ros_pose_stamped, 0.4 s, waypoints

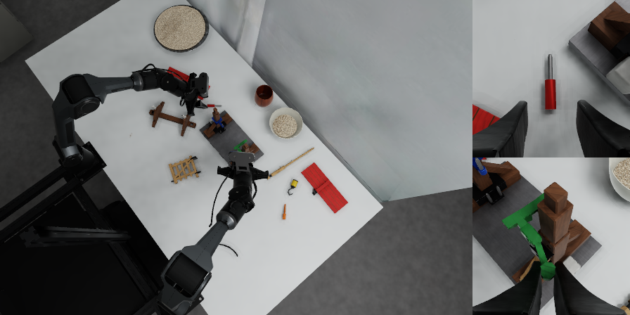R 437 -98 124, 45 50 -74, 71 -70 -4, 10. L 487 195 53, 40 -32 -86, -65 -76 -3, 38. Camera 259 -277 1132, 16 20 -97, 77 -64 0
right_pose: {position: {x: 0.4370, y: -0.0984, z: 0.1238}, orientation: {x: -0.862, y: -0.354, z: -0.326, w: 0.158}}
right_gripper: {position: 0.0103}
left_pose: {position: {x: 0.4872, y: 0.1953, z: 0.0528}, orientation: {x: 0.903, y: -0.337, z: 0.254, w: 0.080}}
left_gripper: {position: 0.0376}

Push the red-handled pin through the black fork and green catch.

right_pose: {position: {x: 0.4370, y: -0.0984, z: 0.1244}, orientation: {x: -0.862, y: -0.354, z: -0.327, w: 0.159}}
right_gripper: {position: 0.0000}
left_pose: {position: {x: 0.4867, y: 0.1971, z: 0.0388}, orientation: {x: 0.907, y: -0.334, z: 0.239, w: 0.090}}
left_gripper: {position: 0.0368}
